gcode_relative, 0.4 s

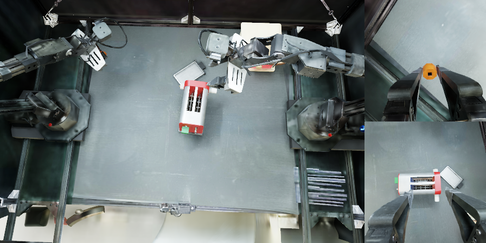R 56 -63 316, 6 62 -78, 99 -11 -1, 51. L 222 324 103, 40 -24 -88, -74 -65 -16, 21. Camera -277 1 1035, 26 2 -97, 4 -100 -1

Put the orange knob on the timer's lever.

T1 G91 G1 X6.6 Y18.5 Z-10.3 A1.9 B-0.3 C-0.3 S51.5
T2 G91 G1 X2.6 Y-75.5 Z40.6 A3.3 B-21.6 C-28.9 S0.0
